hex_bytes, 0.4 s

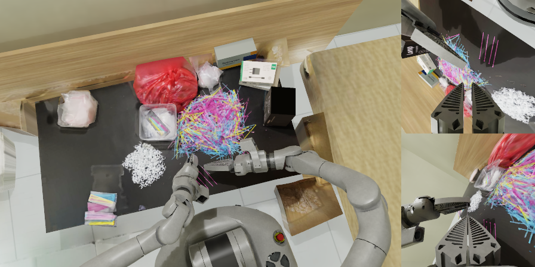R 31 1292 174, -96 29 -6, 22 84 50, 0. L -34 1285 205, 9 78 62, -61 54 -58, 23. Camera 1416, 0 97 23, 100 0 0

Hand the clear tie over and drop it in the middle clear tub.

800800800800800800FFF8127F4802806809814FFF
